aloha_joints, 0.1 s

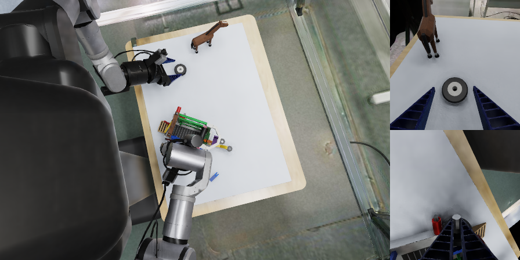R joints -29 -12 61 -85 -37 77 99, 144 52 35, -25 16 -95, -79 54 30, 13. L joints -6 54 -84 -81 -64 66 -59, 238 377 41, 85 16 -49, 19 -98 0, 66. Camera 211 -50 995, 4 16 -99, 97 -24 0
[-0.112, 0.935, -1.469, -1.421, -1.125, 1.155, -1.036, 0.64, -0.503, -0.203, 1.069, -1.489, -0.646, 1.350, 1.720, 0.13]

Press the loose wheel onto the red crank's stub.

[-0.110, 0.935, -1.469, -1.426, -1.120, 1.154, -1.031, 0.65, -0.503, -0.203, 1.069, -1.489, -0.646, 1.350, 1.720, 0.00]
